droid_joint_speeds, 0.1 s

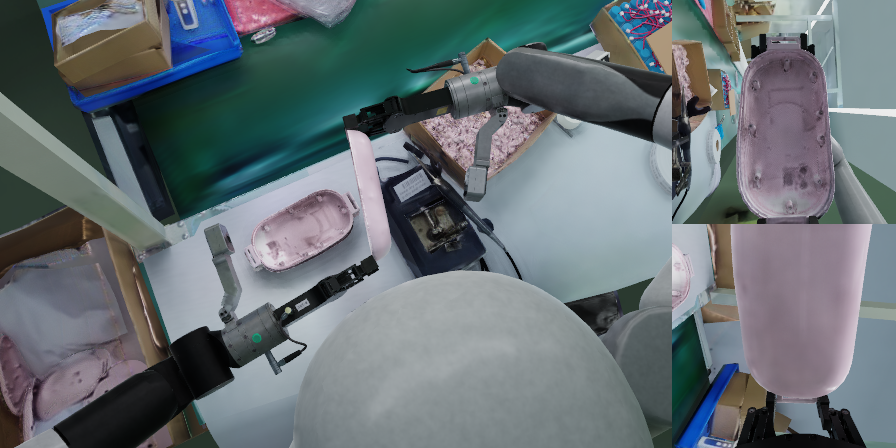R joints 90 64 -122 -89 -40 -39 -45, 420 -117 253, 17 98 -9, -5 10 99, 39. L joints -54 58 104 -118 -129 8 -35, 234 -47 236, 11 -99 10, -4 10 99, 40. Camera 123 47 1084, 21 -9 -97, -41 -91 0

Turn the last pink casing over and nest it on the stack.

[0.00, 0.00, 0.00, 0.00, 0.00, 0.00, 0.00, 0.22, 0.00, 0.00, 0.00, 0.00, 0.00, 0.00, 0.00, 1.00]
